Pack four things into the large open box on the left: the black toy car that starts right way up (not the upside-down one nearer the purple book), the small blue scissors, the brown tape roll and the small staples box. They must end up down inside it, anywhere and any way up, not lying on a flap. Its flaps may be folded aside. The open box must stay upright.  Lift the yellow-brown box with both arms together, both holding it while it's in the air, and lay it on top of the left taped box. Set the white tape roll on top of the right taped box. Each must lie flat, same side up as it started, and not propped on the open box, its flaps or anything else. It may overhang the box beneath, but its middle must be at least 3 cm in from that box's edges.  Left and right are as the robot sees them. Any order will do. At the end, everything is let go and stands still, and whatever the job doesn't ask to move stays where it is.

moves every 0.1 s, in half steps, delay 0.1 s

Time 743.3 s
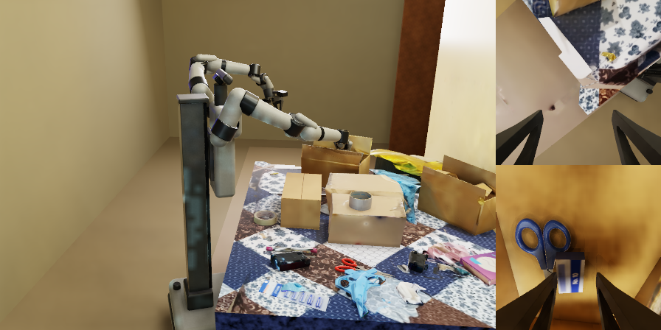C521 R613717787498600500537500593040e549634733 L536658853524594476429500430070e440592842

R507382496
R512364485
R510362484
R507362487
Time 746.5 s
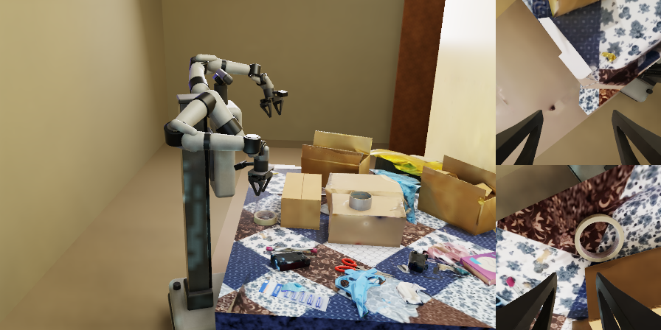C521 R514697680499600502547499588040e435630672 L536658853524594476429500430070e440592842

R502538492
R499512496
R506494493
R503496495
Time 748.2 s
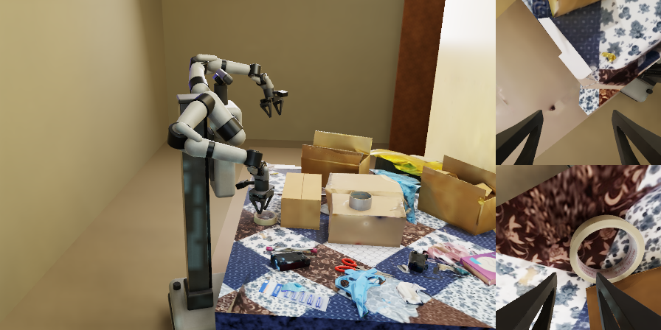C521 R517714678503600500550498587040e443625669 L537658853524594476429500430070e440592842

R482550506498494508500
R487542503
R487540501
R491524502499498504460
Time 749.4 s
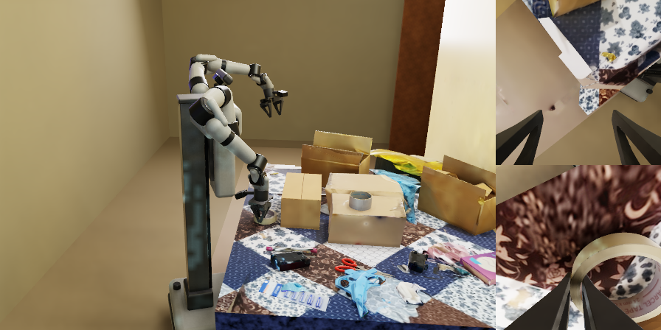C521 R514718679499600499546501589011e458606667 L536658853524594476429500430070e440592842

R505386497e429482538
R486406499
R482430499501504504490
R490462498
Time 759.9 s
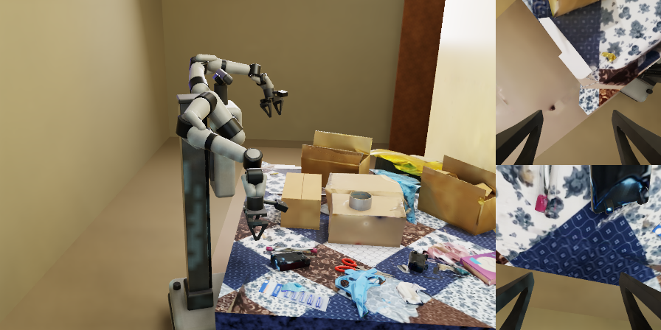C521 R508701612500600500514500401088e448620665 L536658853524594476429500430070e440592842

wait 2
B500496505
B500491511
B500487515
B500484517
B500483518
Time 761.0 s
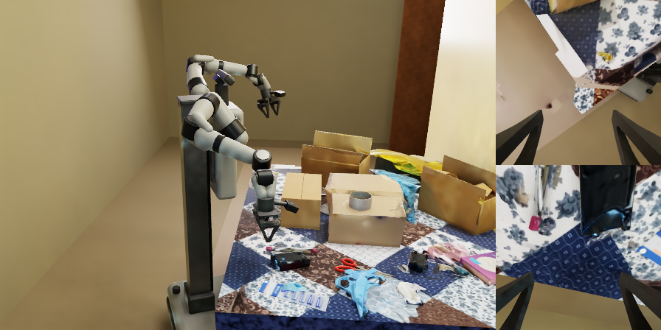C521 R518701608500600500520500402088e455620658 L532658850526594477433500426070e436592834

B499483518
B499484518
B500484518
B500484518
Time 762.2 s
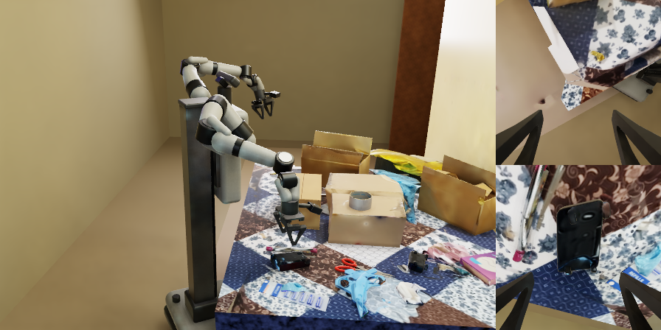C521 R537701603500600500530500405088e468620646 L525658845528594480441500419070e432592819

hold
hold
hold
R498528499500502500500
R498556499500506500500
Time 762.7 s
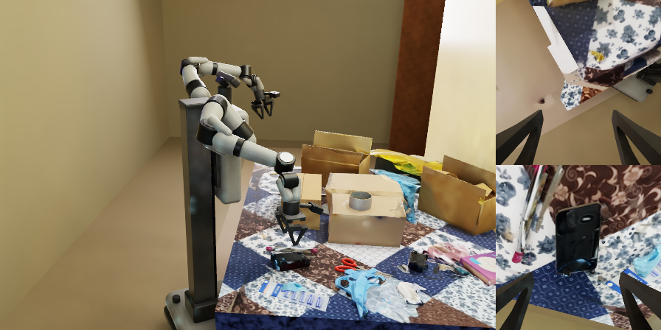C521 R537703603500600500530500405088e473617646 L525658845528594480441500419070e432592819

R503568499501506498500
R497566488496506505500e676394523
R493564490495504507500e652444521
R482564490496504509500e620482515
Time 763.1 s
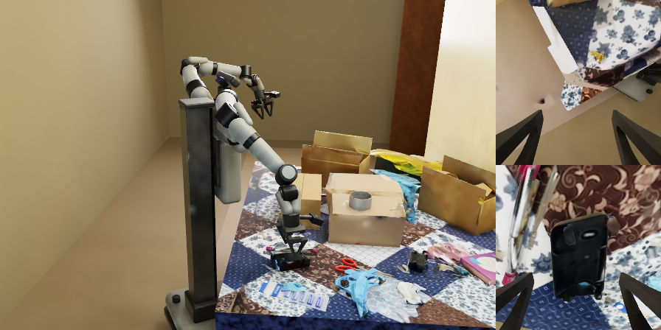C521 R539715604504600502526501403088e491606648 L525658845528594480441500419070e432592819

R477554492496500509500
R489540495
R486524496498500505460
R488510497498500504460
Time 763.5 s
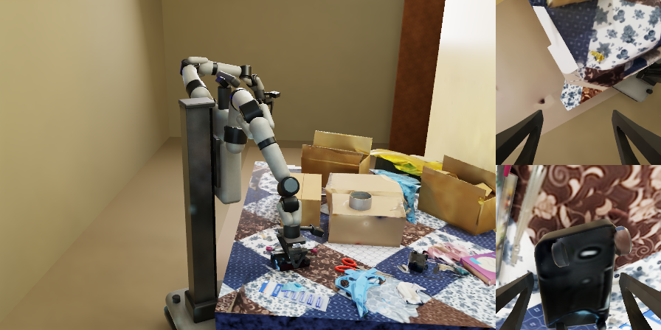C521 R538723604501600501526501403074e505605650 L525658845528594480441500419070e432592819

R493502495499500502460
R493500495499500502460
R493500497499500502460
R492500499499500502460
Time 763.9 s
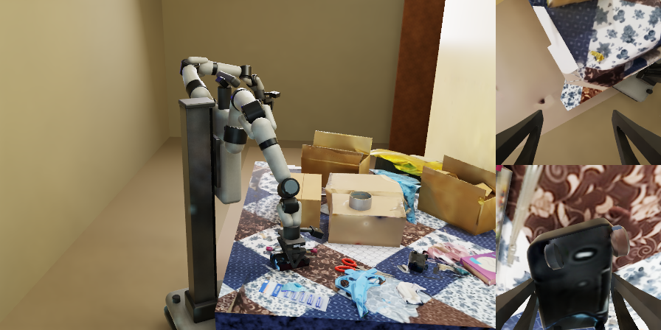C521 R539723603502600501526501403067e505605650 L525658845528594480441500419070e432592819

R494470499
R496438498
R506402501
R511384500501502494490e375490495
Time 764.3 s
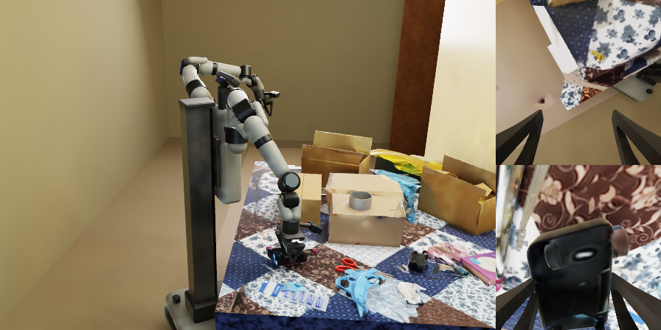C521 R536713603496600499528500404067e495604649 L525658845528594480442500419070e432592819

R512400503501504492490e417486505
R479430493
R476470500
R491486496
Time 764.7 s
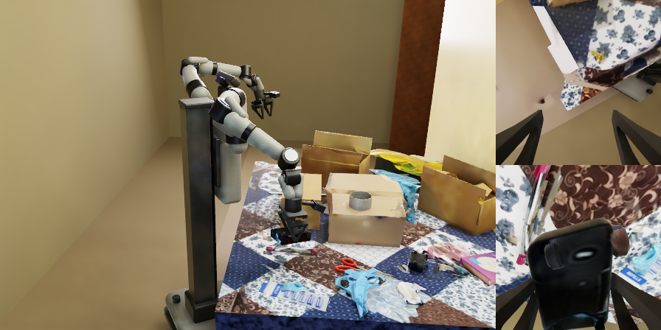C521 R538697603500600500526500403067e480602649 L525658845528594480441500419070e432592819

R498498499
hold
hold
R502496501
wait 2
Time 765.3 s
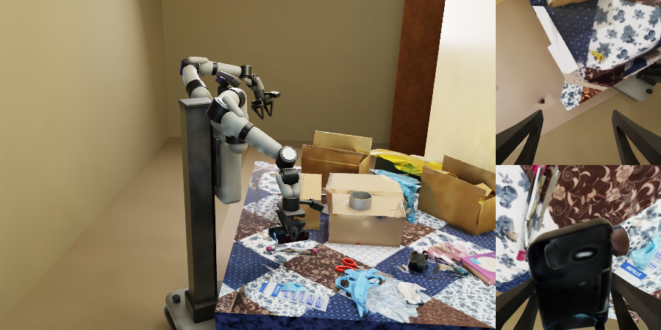C521 R537697603500600500525500403067e478602649 L525658845528594480441500419070e432592819

hold
R500462500500496500490
R500430500
R503400508501496498490
R493392516502496501490
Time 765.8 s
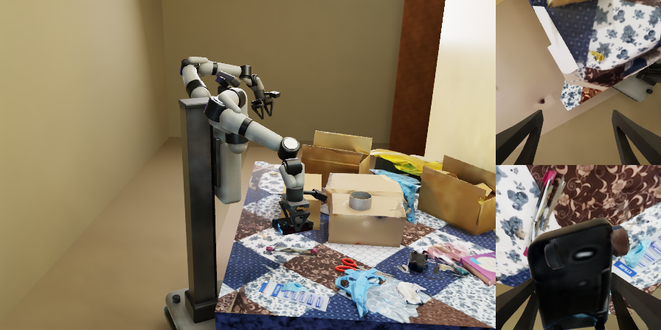C521 R539684604500600500530500404067e474600651 L525658845528594480441500419070e432592819

R510412546500482500490
R519444572499468502490
R529474598501458503490
R538482606500454500490
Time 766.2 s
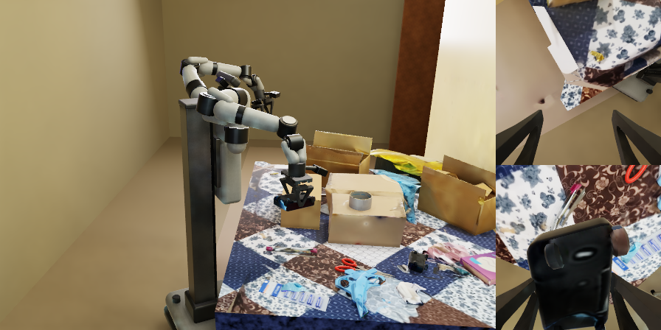C521 R544670618500600500548500412067e468597654 L525658845528594480441500419070e432592819

R545488612501452498490
R544494613502456501490
R546494614500456500490
R550492616500454500490
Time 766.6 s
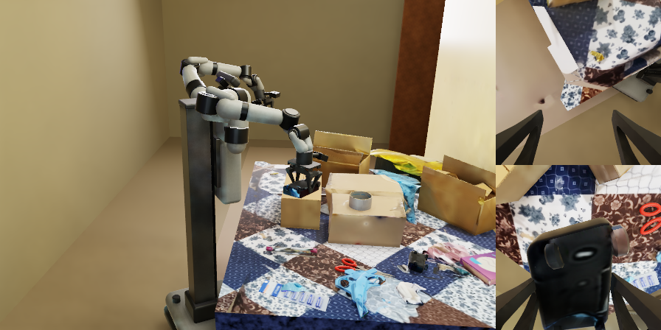C521 R553669641500600500573500432067e470597654 L525658845528594480441500419070e432592819

R550494620500452500490
R551494618500452500490
R551496623500452500490
R552494621500452500490
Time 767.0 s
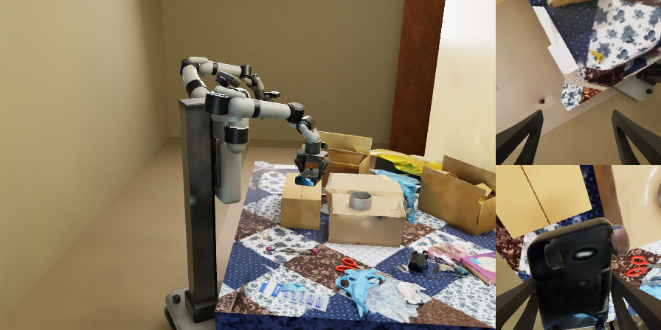C521 R563667665500600500591500459067e479596651 L525658845528594480441500419070e432592819

R549494622500452500490
R549496622500452500490
R547496626502452501490
R547498626501450503490
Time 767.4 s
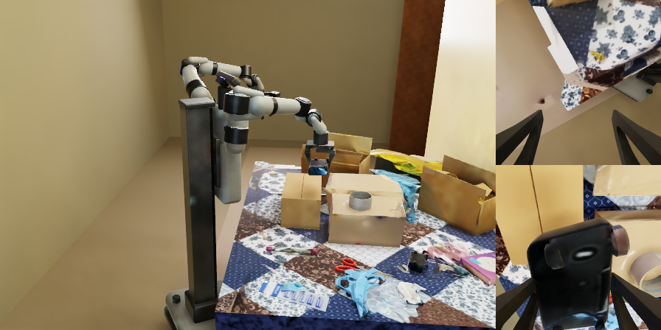C521 R574666692500600500600500495067e500597650 L525658845528594480441500419070e432592819

R548496624499450502490
R549498622500452500490
R546498623502452501490
R546498623501452503490
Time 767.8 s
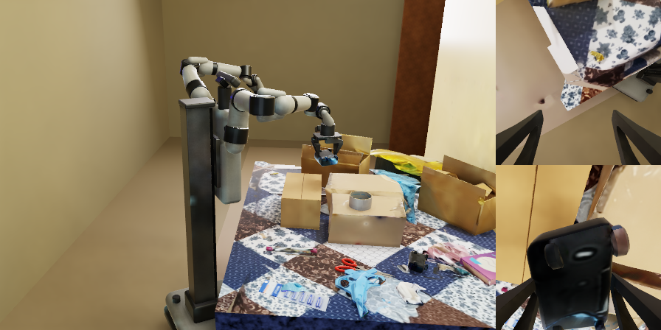C521 R583665713500600500597500524067e518599655 L525658845528594480441500419070e432592819

R546496623500454500490e595510562
R546496625500452500490e589508572
R547488628501452498490
R549486631501452498490
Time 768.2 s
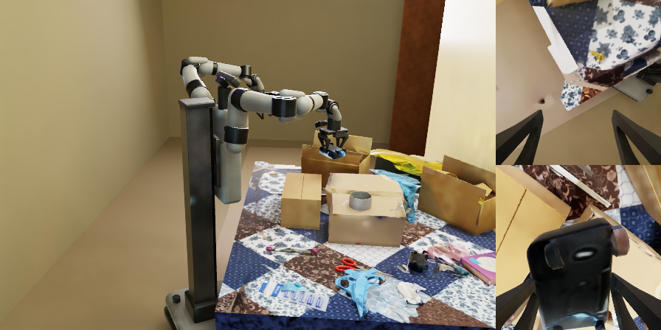C521 R594664737500600500584501554067e537603667 L525658845528594480441500419070e432592819

R547494628500452500490
R539504624501452503490
R540500627501452503490e555518609
R541498625499452502490e545512622
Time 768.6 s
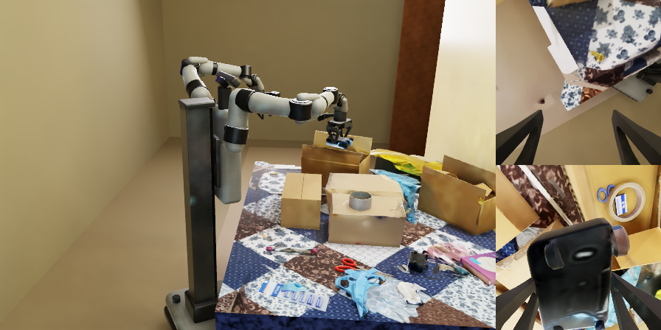C521 R605663761499600500562500578067e552609685 L525658845528594480441500419070e432592819

R537504619500454500490
R532516612501454498490
R514564572499474502490
R500606535498492504490e506524546
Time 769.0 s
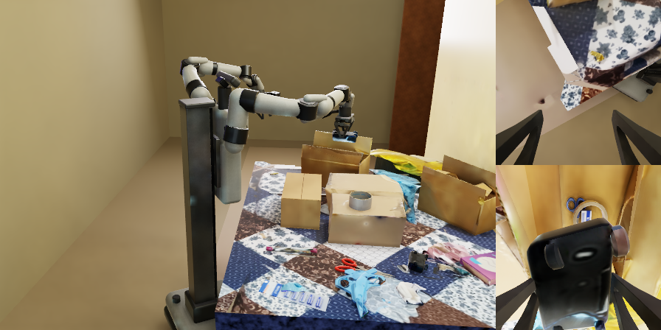C521 R611667782501600500538500592067e558615704 L525658845528594480441500419070e432592819

R496622514e501520527
R504610500
R502598505
R499606502
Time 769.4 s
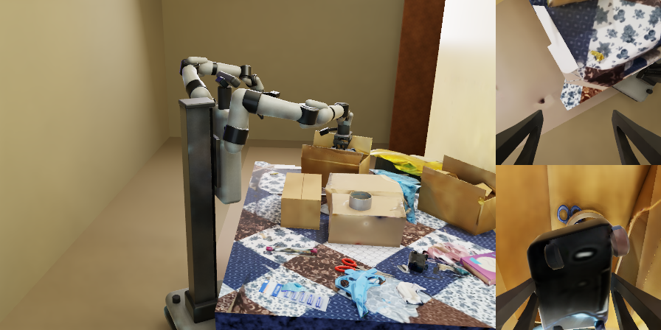C521 R613690783501600500539500592067e560622710 L525658845528594480442500419070e432592818

R492596503
R497572503
R500550504
R498544505
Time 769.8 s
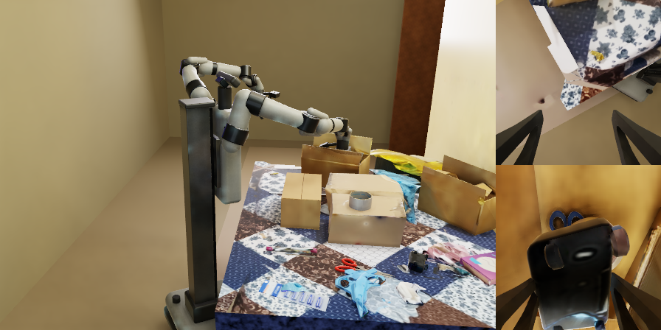C521 R612706782500600499539501592067e560629712 L525658845528594480442500419070e432592818

R498524505502498501516
R498510504502498501516
R501500503503500499515
hold
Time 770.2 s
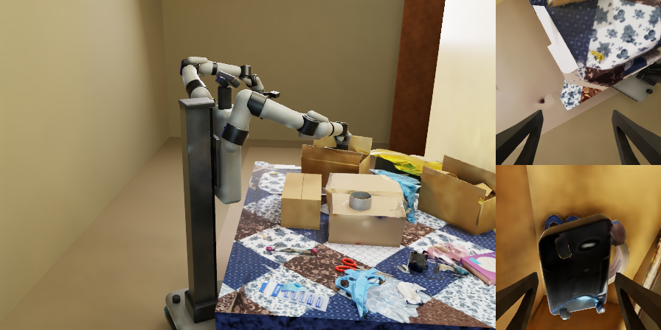C521 R611710783499600499539501592081e560631713 L525658845528594480442500419070e432592818

hold
hold
hold
hold
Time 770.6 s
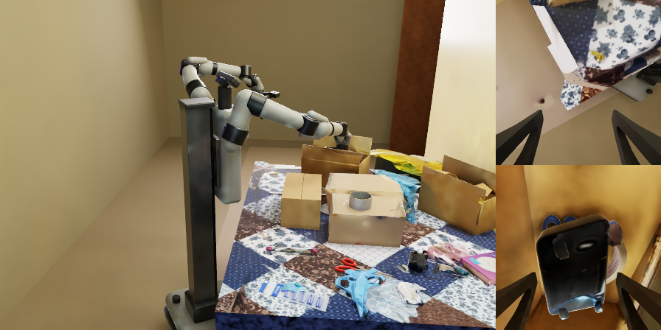C521 R612710783499600500538500592081e560631713 L525658845528594480442500419070e432592818

hold
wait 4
R498464499
R498430499
R502388501
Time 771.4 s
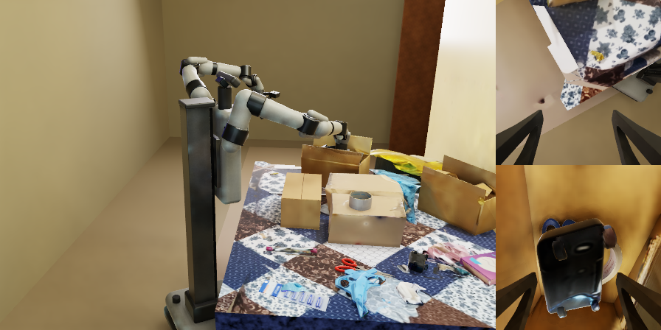C521 R610704785499600501536500593081e560628712 L525658845528594480442500419070e432592818

R506372492
R508362492
R506360496
R495384478502508501478e477426479
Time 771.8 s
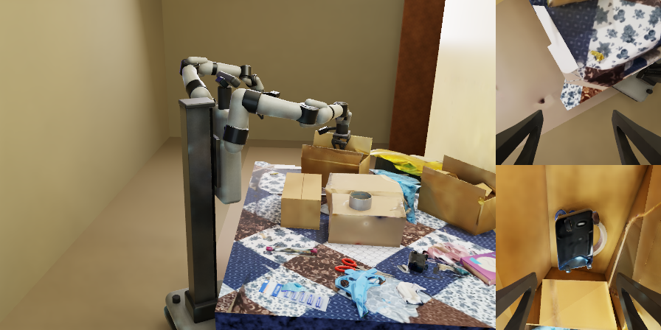C521 R610679784499600500538500593081e558616708 L525658845528594480442500419070e432592818

R485404460505516502478e471424457
R481442435511534500488 L507500484499506502500
R478472422517546501500 L515500467498512504500
R473494409518550504500 L522502440498518505500
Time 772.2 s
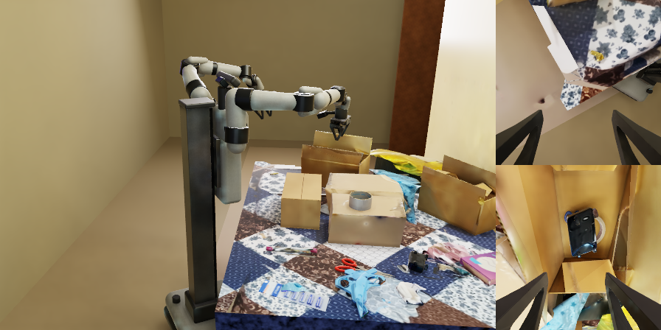C521 R604666776498600509554493584058e552604697 L525658844527594480440500420070e433591819

R472496405518552504500 L530500423496522505500
R470494406518550504500 L533500416496526505500
R468494409520548504500 L532500418496526505500
R469496407520550504500 L531504415493526506500
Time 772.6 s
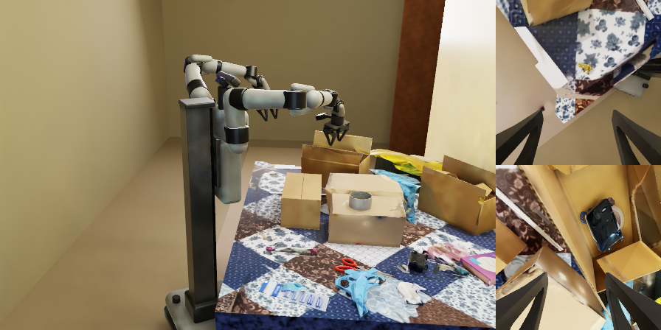C521 R597666758500597523580486559058e541599677 L532658829521594475428497431070e438588819

R469498407518550504500 L531504415492526508500
R468498409518550504500 L531504415494526508500e548492515
R467496411518550504500 L530504413495526506500e550494516
R466496408520550504500 L526510417494524508500
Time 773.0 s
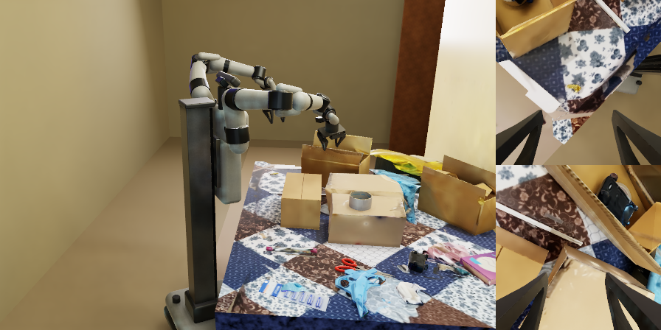C521 R589667741507594535595483526058e525597662 L540657812514594468417494445070e447586820

R466496408521550503500 L523514423494522508500
R467498407518550504500 L528506416494524508500
R466498408518550504500 L529502414495526507500
R467498411520550504500 L529504414495526507500
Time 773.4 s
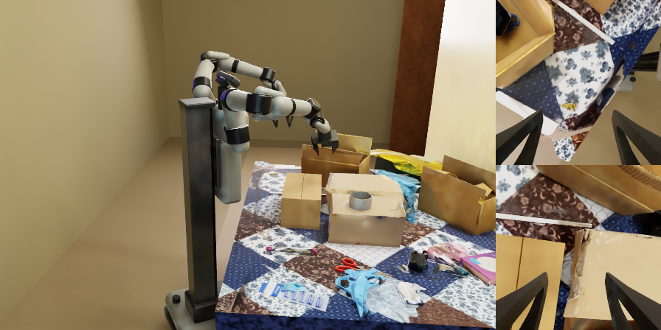C521 R582667723518588543598485490058e505598652 L545659797504593465410488459070e458585821

R465498410520550504500 L528506418495526507500
R465498410518550504500 L529504419495526507500e572506506
R463496411521550503500 L529504419494524508500e573512504
R463498411521550503500 L528508423494524508500
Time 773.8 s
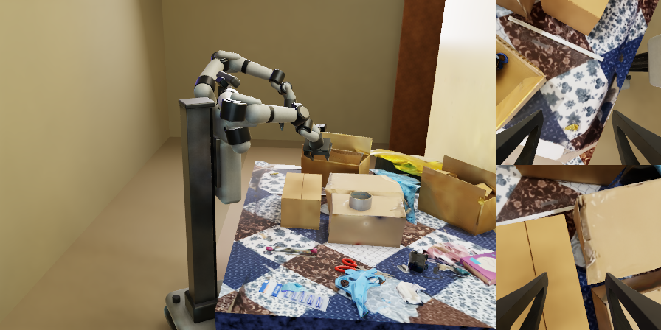C521 R574668705530583547589492456058e484603648 L551658780495592461404484476070e472585820

R464498408520550504500 L527510424496524509500
R463498411520550504500 L528506423497524507500
R463500411520550504500e400558519 L530502417496526505500
R460502412520550504500e408560525 L529510421495528507500
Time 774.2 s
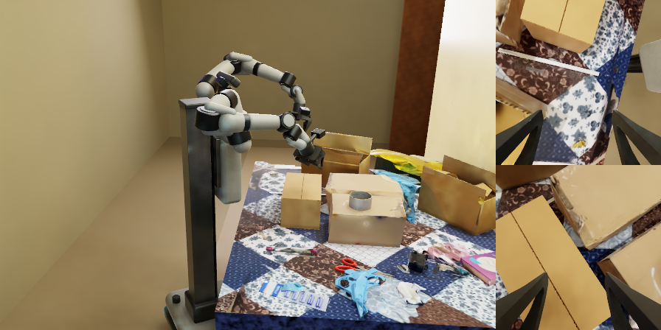C521 R566669688543578545569503428058e463611650 L557660765484591461403479491070e486587817

R465496410521550503500 L528516423494530508500
R465500412521550503500 L524528425495528507500e579540480
R466504415521550503500 L523534429495526507500e574544480
R471504423518550504500 L515556447495516507500
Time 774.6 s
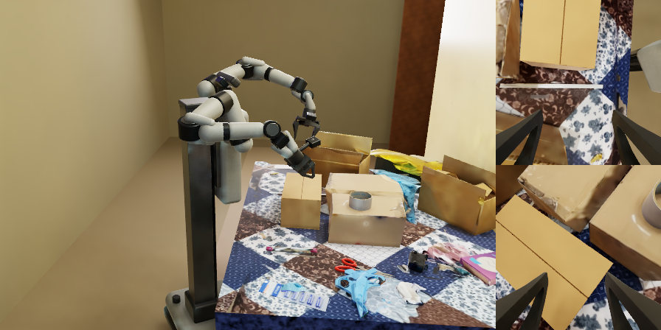C521 R558670672555573539541517410058e449620656 L563664751474589462404476510070e500593813

R474506431518552504500 L511572465498508504500
R475532434514538502500 L504578482
R470558430510526502500 L501578494499504502500
R479574458507516503500 L503562499
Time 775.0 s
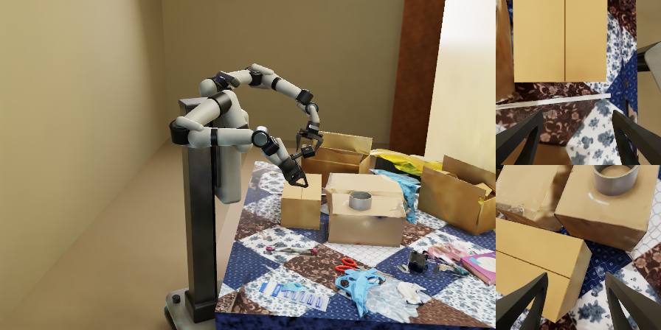C521 R553677657563572529514527405058e442625661 L564678746470588463405474515070e508600811

R494568489504508500500 L503548499
R501538498 L502524496
R505506493 L503510499
R504494491 L504502500e501508507
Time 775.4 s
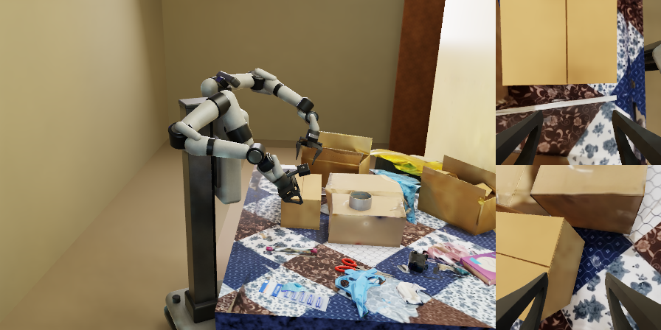C521 R551687657564571530510531405058e441628662 L564684746469588463405473515070e511605812

R503496493 L504502502
R501496492
R501496492
R501496494
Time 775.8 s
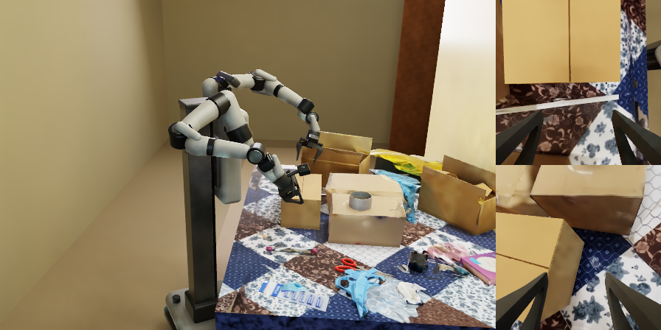C521 R551687657564571529510530405058e441628662 L564685746470588463405473515070e511605812

R502498496
hold
hold
hold
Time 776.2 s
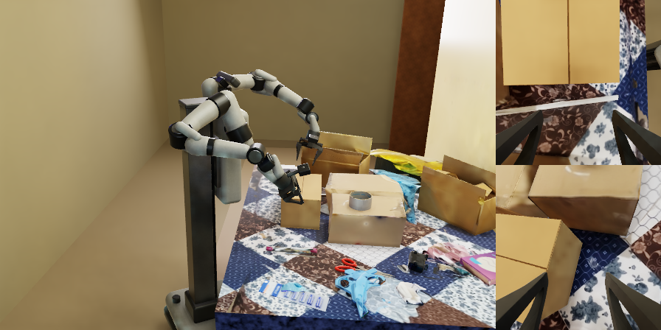C521 R551687656564571529510530405058e442629661 L564685746469588463405473516070e511607812

hold
R505530504 L500528496
R508560508 L499556493
R504586515 L497578488498498499500
R511584509 L495588487
R511564514e521518483 L498574486
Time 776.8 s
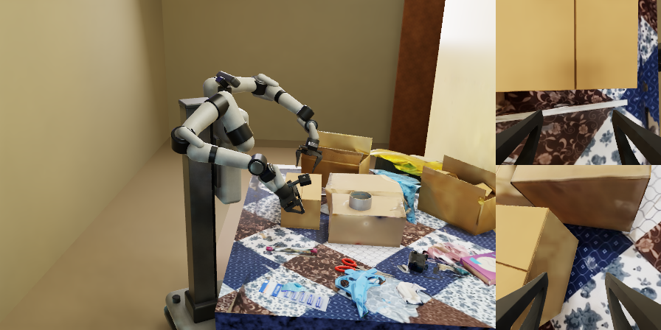C521 R553702657565571528509529405058e444632659 L564697744471588462404474514070e514612812

R510542517e514514489 L497558481
R507518525 L500532476
R506506527 L498516475e510520493
R502502529 L500504476e507512494
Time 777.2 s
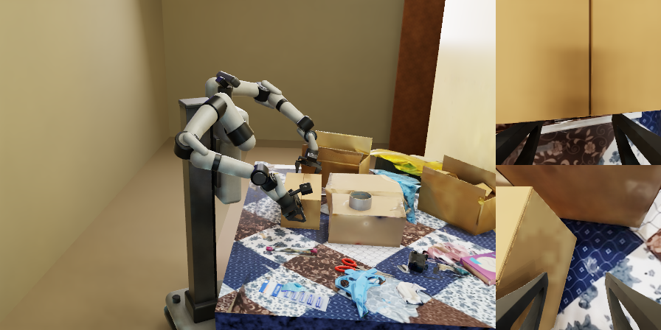C521 R555707660565571527509528404058e446636658 L563705741470588462405474515070e517618811

R503500534 L498502475
R498502523 L498498479
R497502521 L499496482
R498474519 L498468484
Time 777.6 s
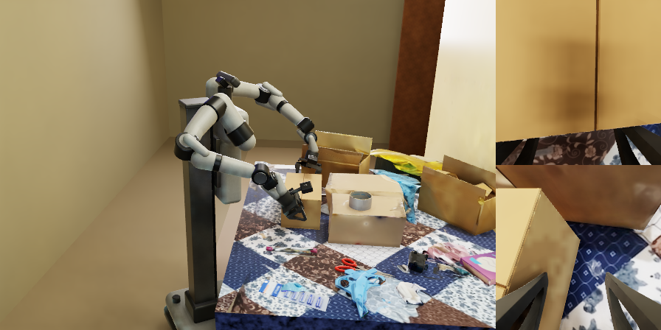C521 R555707662565571526509527404058e446635658 L563706740470588463404473513070e517618810

R496446518 L498440486
R497422521504496500500 L499414482
R495424522506496501500 L499408487
R491428525508496501500 L494414489
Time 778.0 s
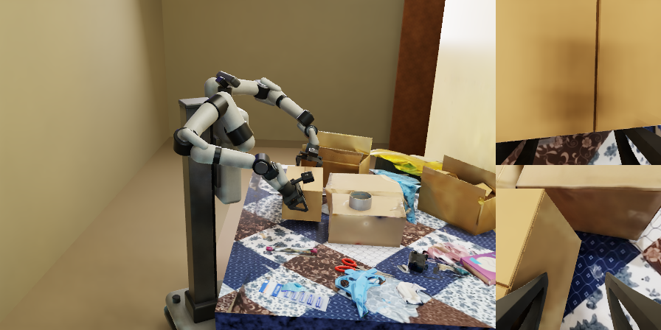C521 R556693661566571525509525404058e445631658 L564694739472588463404475513070e515613810

R492428523507496503500 L493414490
R494426524507496503500e494460508 L494412489
R497424523506496501500e495462507 L495410487e483466503
R494432524505496502500 L494418489e486472502
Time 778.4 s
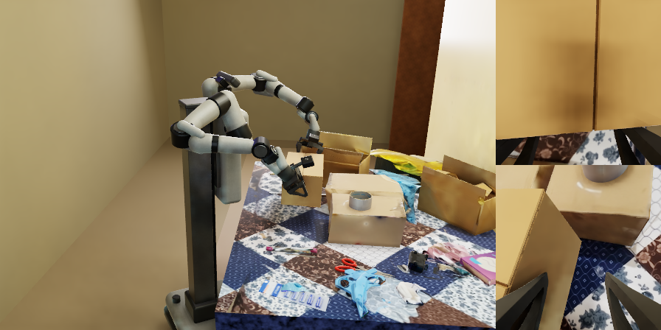C521 R556677661566571525509525404058e443625660 L564677739472588462404474513070e512605811

R494438524507498503500 L493428490
R495468522505498502500 L492458492
R495492522506496501500 L494480489
R496502520505496502500 L490494489
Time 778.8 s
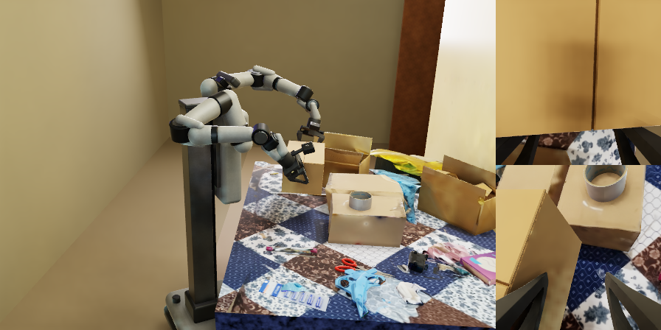C521 R556669661566571525508526404058e443622661 L564669739473589463404476513070e510601811

R496502520505496502500 L490494489
R496502520505496502500 L491494490
R496502520506496501500 L491496490
R498500519504496500500 L493496490
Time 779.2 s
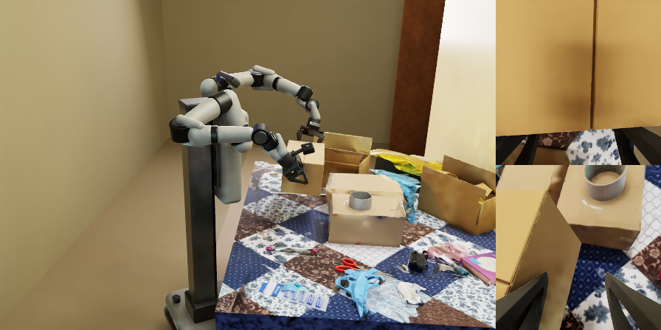C521 R555669661566571525508526404058e442622661 L564669739472588462404475513070e510601811

R499500517504496500500 L495496491
R499498517 L495496491
R499498517 L495496491
R499498517 L495496491
R501498518 L495496491
R501498518 L495496491
R499498517 L495496491
R499498517 L495496491
R502498516 L495496491
R535498524504484502500 L500496500497488501500
R569498533504472502500 L502496510497476501500
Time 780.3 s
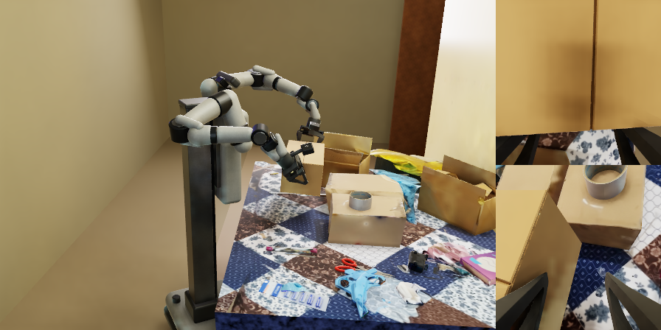C521 R557670662565571526509527404058e447620658 L563669739472588461404474510070e509601812

R594496544503462499500 L508496517498470499500
R600498550502458501500 L514496519499468497500
R601500553502458501500 L516494514499466497500
R600498555504460502500 L515494511499466497500
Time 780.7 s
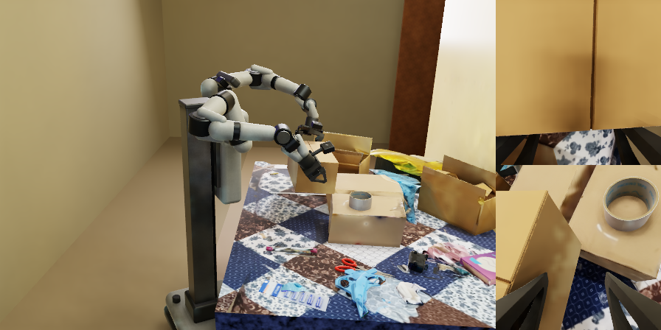C521 R577669667558571541532526409058e468611649 L565669744481588456404474487070e507601814

R596500560503460503500 L516494509497466497500
R597500562501458503500 L516494507497466497500
R595502568501458503500 L519494506499466497500
R597498569502458501500 L521492503499468497500
